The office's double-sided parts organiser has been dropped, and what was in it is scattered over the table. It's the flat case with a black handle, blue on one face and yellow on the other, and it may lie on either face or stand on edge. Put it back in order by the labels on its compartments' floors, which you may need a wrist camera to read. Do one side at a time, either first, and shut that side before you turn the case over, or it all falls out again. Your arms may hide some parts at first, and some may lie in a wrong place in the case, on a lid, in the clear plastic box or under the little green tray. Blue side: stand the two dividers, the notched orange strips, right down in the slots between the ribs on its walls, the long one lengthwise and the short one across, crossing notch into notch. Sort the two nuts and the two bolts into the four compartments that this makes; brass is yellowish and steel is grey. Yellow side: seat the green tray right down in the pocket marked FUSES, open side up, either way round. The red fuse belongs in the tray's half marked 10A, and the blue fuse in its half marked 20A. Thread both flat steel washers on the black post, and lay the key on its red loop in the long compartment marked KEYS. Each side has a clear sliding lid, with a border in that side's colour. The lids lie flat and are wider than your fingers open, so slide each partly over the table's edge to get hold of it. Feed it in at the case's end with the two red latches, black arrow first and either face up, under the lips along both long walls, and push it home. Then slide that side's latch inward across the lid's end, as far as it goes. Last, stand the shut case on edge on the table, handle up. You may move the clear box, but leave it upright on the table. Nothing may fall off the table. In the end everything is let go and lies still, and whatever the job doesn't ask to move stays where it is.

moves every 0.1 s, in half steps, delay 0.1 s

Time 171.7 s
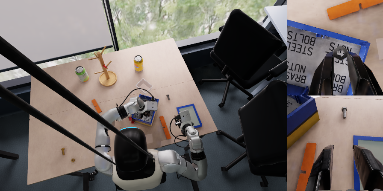C562 R543740338474553581595500530027e558727262 L503743340542591497495499400016e452697315

hold
hold
hold
L500522498
L498544496
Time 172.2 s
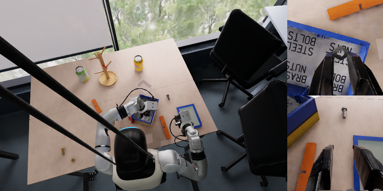C562 R543740338474553581595500530027e558727262 L503742340542591497495499400016e452697315

L498556496
L496556498
L500534498
L498518500
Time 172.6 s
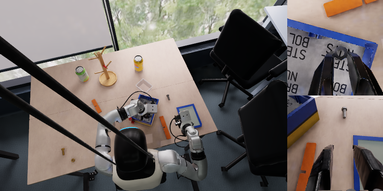C562 R543740338474553581595500530027e558727262 L503750339542591497495499400016e452702314

L498506502
L498506500
L498506500
L498506498
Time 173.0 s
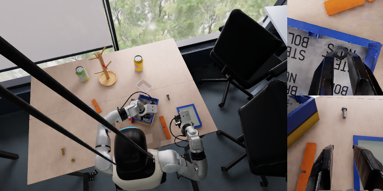C562 R543740338474553581595500530027e558727262 L503751340542591497495499400016e452702314

L498504498
hold
hold
hold
R462524501496502498519 L500500500498500500514
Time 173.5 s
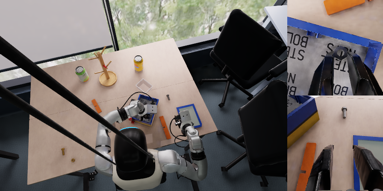C562 R543740338474553581595500530027e558727262 L502752340542591497495499400016e452703314

R423548501492506497519 L500500500498500500506
R391568499488504497511 L500472500
R386576494484504496500 L500442500
R422552493489502495500 L496422500500498498500
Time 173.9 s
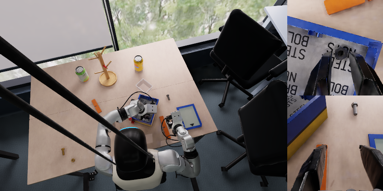C562 R531747339478555580597501526045e553734266 L502750340541591497495499400022e451701314

R461526491493500495500e493508509 L493422495500496496500
R493506495499498494500e514488500 L457452487503480492500
R490500499 L424478481508464487500
R490500501 L384494474514446482500
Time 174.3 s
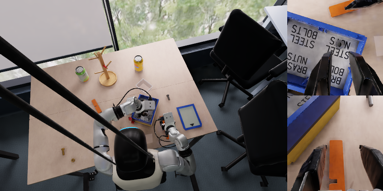C562 R525752338481559578597498525045e550737269 L497739340544590503504501400022e445697313

R494500499 L371494467518440480500
L361486465525436479500
L361480469527436477500
L358476475529436477500
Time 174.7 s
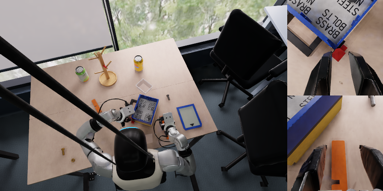C562 R524752338480559578597500525045e550737268 L475742335547585524538505408022e424708303

L357474481531434477500
Re512490501 L388470491531446479500e442478346
Re514488500 L417464500530458481500e470474380
L433464508528466485500
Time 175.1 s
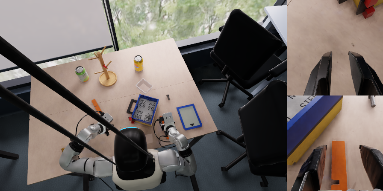C562 R524752338480559578597499526045e550736268 L447743328539576552575507434022e408713273

L431472504524468487500
L393474499526454487500
L362480492528440483500
L336480487528428483500
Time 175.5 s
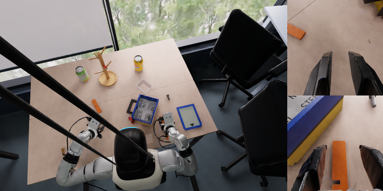C562 R524752338479559578597499526045e551735268 L433742326531566568589503455022e408714257

L329480484528428485500
L389488487517454492500
Re510492501 L445494491508478499500
Re510492501 L488498497
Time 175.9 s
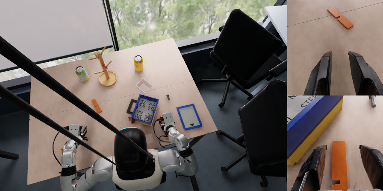C562 R524752338480559578597499526045e552735268 L410740323509554584600498490022e414720245

L495502495
L497502496
L497504496
L498502496
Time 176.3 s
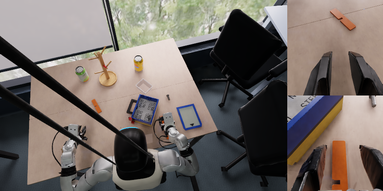C562 R524752338479559578597499526045e553734268 L409740323508553584600499492022e414720244

hold
hold
hold
hold
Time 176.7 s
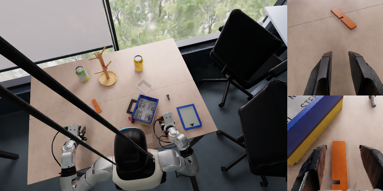C562 R524752338480559578597499526045e552735268 L408740323507554584600499492022e414720244

R492522513
R487544529
R489550529
R494546519
R497534510
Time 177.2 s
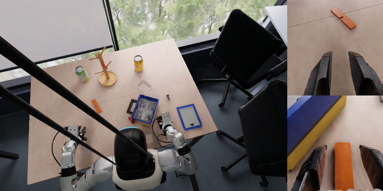C562 R522759341479559578597501526045e551736269 L408740323507554584600499492022e414720244

R499530506
R500518504
R500508502
hold
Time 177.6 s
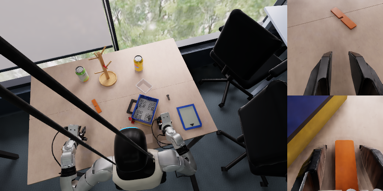C562 R522763342479559578597500525045e550736269 L408740323507554584600500492022e414720244

hold
hold
R500502498498500500460
R500502498498500500460
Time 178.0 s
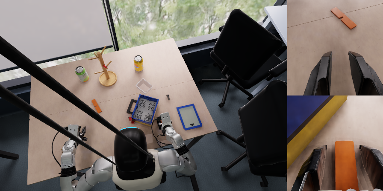C562 R522763343479558579597500525045e550737269 L408740323507554584600500492022e414720244

R500502498498500500469
R500502498498500500476
R500502498498500500476
R500502500498500500476
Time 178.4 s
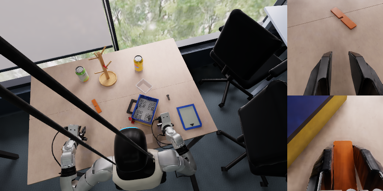C562 R522763343479558579597500525025e550737269 L408740323507554584600500492022e415720244

R500474500 L552484518529500497500
R502450500502502500490 L602468536557498495500
R495416507519512512490 L644450545576508487500
R488394517540522523490 L656438545578520485500
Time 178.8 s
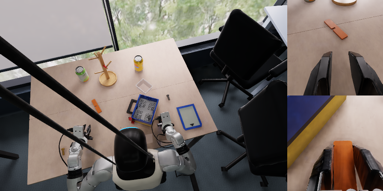C562 R522760342481560578597500524025e549737270 L418738326508536593600497493022e421727243

R475372523556530535490 L661436537577532477500
R471356527568534540490 L666436530576540471500
R458344531573530543490 L669442518574548467500
R444346528573522543490 L668448510573552462500
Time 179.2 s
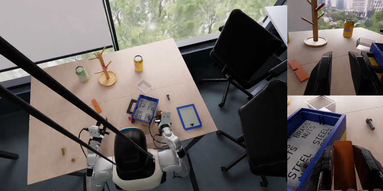C562 R517741345486532594598515510025e542742268 L443728333524490597596490475022e435740246

R427350523574508541490e447520538 L669458498571558462500
R417360516572500541490e450514544 L672466490569562462500
R406372511572486539490 L618482488545542475500
R399382506572476537490 L566490488522524486500
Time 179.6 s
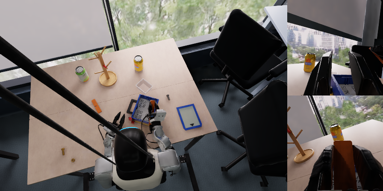C562 R505717350488489599593533515025e532745274 L469721335543448573581488443022e447746256

R400396494573462531490 L528492487506510497500
R403408482571454527490 L521488492504508497500
R417428468570446522490 L517488494504506497500
R429442457568442520490 L517488494504506497500
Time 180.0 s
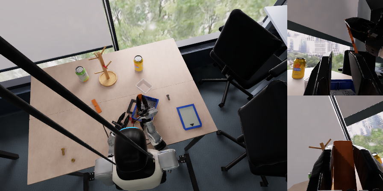C562 R488701351473449582580535549025e525746281 L472722335546444569578489439022e450747259

R460466465544460515490 L513490495502504496500
R486480478521482511490 L508492497
R499486488507494507490 L504494498
R499486490505498505490
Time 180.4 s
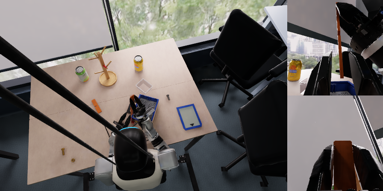C562 R481697347461432562566526570025e523745285 L474721334547442567577489437022e450747259

R499486490505498505490
R499486490505498505490
R499486492505498505490
R498490496
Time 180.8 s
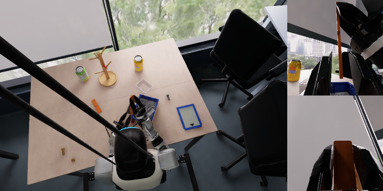C562 R481696347462430561565526571025e523745285 L474721334546442567577489437022e450747259

R500494498
hold
hold
hold
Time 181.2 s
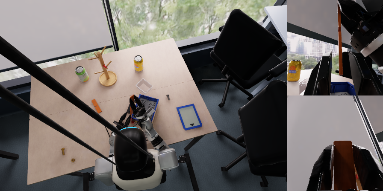C562 R481695346463429560565526572025e523745286 L474721334546442567577488437022e450747259

L507490511
L514478522502500498500
L519474526
L519478524
Re500500500 L512490516e498500516
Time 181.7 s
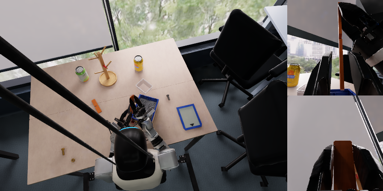C562 R481695346463429560565526572025e523745286 L476717337545440566577488437022e451747263

L512490516
L514486516
L510490513
L505498507
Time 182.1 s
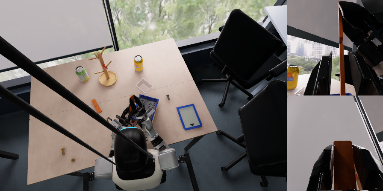C562 R481695346462429560565526572025e523745286 L478714340545441566577488437022e451747265

hold
hold
L502500502500500500479
L502500502500500500479
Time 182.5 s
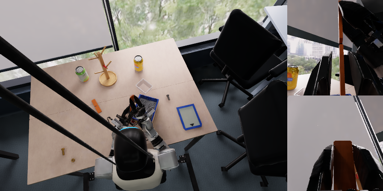C562 R481695346462429560565526572025e523745286 L479714340545441567577488437016e452747266

L502500500500500500491
L500502502
hold
hold
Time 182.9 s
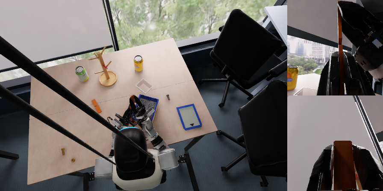C562 R481695346462429560565526572025e523745286 L479714340546441566577488437005e452747266

hold
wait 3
R500500498500500500514
R500500498500500500514
R500500498500500500512
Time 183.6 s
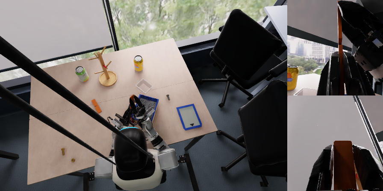C562 R481695346462429560565526572031e523745286 L479714341545441567577488437005e452747266

L500496496
L500496496
L500496496
L500496498
hold
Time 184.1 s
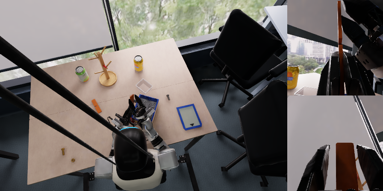C562 R481695346462429560565526572037e523745285 L479714341545441567577488437005e452747266

hold
R510518485
R520538470
R530544469498500496500
R533540480495502493500
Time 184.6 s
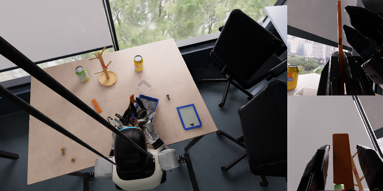C562 R483700344462431562565528571037e526746281 L479714341545441567577488437005e451747266

R549548514478506479500 L469472470486510500497
R565562542463510469500 L441444441474518501497
R585576566449514458500 L435436440468522502497
R594584576443518457500 L449440458470524500497
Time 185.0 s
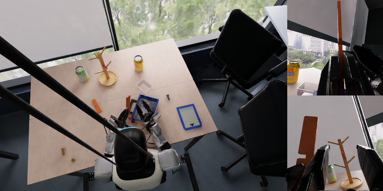C562 R492711346455447572572527564037e536744276 L473710335550448569574484434005e443746262

R599586578441520455500 L451456474468520502497
R601588579439520454500 L448462478468518502497
R605590579439520452500 L470482517456522515497
R609590580439522452500 L491504555445526526497
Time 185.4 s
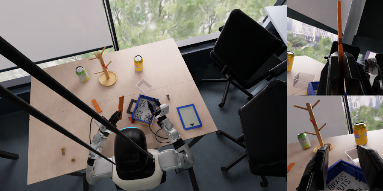C562 R507727358453490588585523548037e550736279 L465702330561463570565473429005e428740262

R613592580439524452500 L535542575441518535497
R616592578437524452500 L564574572443508538497
R601578564448520460500 L593598549451500540497
R583570546455518469500 L598608536456494545497
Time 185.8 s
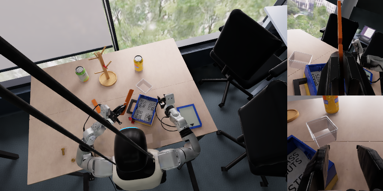C562 R523741372466532588594511533037e555727290 L474706340574497568563467430005e420730280

R570556535465514474500 L595616517462486550497
R570548537469514474500 L587620510465482554497
R557528525480512480500 L565626512465472560497
R541514513489510489500 L546628520464464566497
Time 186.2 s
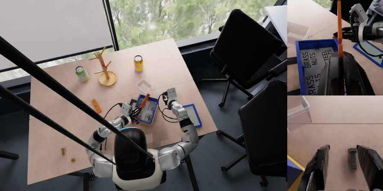C562 R531752378477555580597503526037e553722299 L493725342566532568575472440005e430730295

R524498505498506496500 L513592528471462559497
R517486510 L490554531476466548497
R515482510506504501500 L476526535481466538497
R515482510506504501500 L480518532482468532497
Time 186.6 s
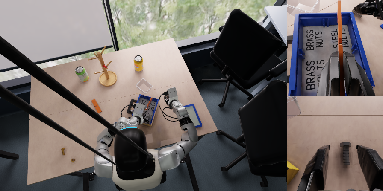C562 R534755377480560578597501524037e552721300 L497738346538560570591491458005e443728303

R511482509506504501500 L483510524487478521497
R509488507 L484506516493486509497
R505492505 L489498511498492502497e506502499
R504494502 L489494511500494500497
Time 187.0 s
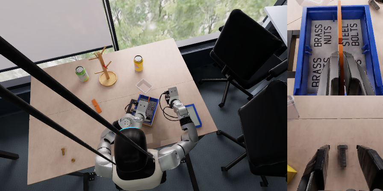C562 R535753378481558579597501523037e552721300 L496741348524568569594500467005e448726306

R502496502 L491492511
L488492513502494498497
L493494509
L497494506
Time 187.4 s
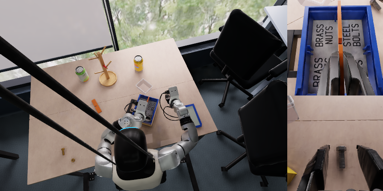C562 R535752379481558579597501523037e552721300 L496741348523569569595499468005e449726306

L498498502
hold
hold
hold
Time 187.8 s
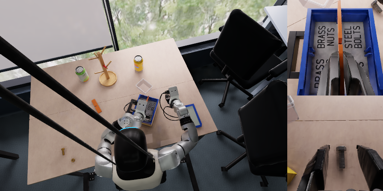C562 R535752379481558579597501523037e552721300 L495740349523568570595499469005e449726306

L502508498502502500497
L504516497
L504520497
L502520498
L504514500
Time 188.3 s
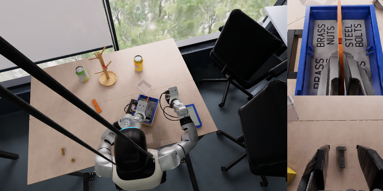C562 R535752379481558579597501523037e552721300 L495742349523568570595500469005e448727305

L504510502502502498497
L502512502504500498497
L502514500506500497497
L502514500508500497497
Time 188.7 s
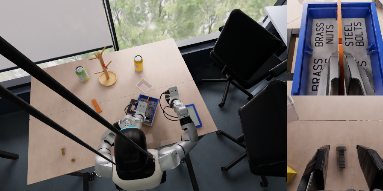C562 R535752379481558579597501523037e552721300 L496745349524566571595500468005e448728304

L502512498508500497497
L502514498508500497497
L500514498506500497497
L502518498
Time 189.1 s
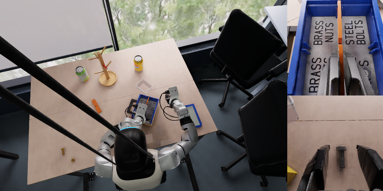C562 R535752379481558579597501523037e552721300 L495747349525563574595500468005e447731302

L502520498
L500524500
L500526500
L500520500
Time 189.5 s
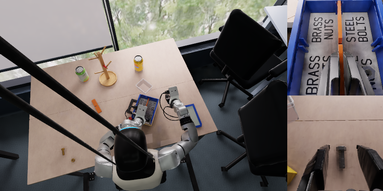C562 R535752379481558579597501523037e552721300 L496750349525561575595500468005e446732300

L498516498
L498516496
L499516494
L499516494
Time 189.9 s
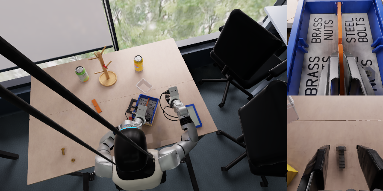C562 R535752379481558579597500523037e552721301 L496750349525560576595500468005e446732300

L498516496
L498516496
L497516496
L497516496
L497516494
L499516494
L499514494
L499516494
R496522516 L499516494498500504514
R492544531 L497516494498500504513
R493554527 L498482496498500502509
R500552516 L502440502
R503542504 L506418501
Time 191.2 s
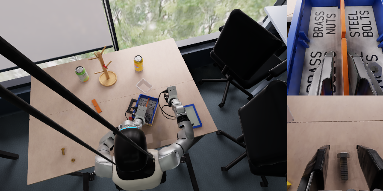C562 R534758383481557580598501522037e548722304 L494751349523562575595502469016e446732300

R498536502 L506416497
R498522500 L504444497
R496514498 L504472497
R494506497 L504490498
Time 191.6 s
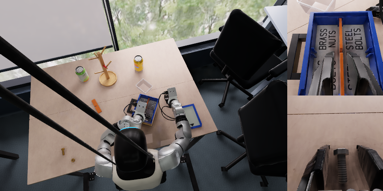C562 R535763384482558580598500522037e546724304 L495740349524562575595501469016e447728304

R492504499 L504490498
R492504497 L504492498
R492504497 L506490499
R494504497 L504492500
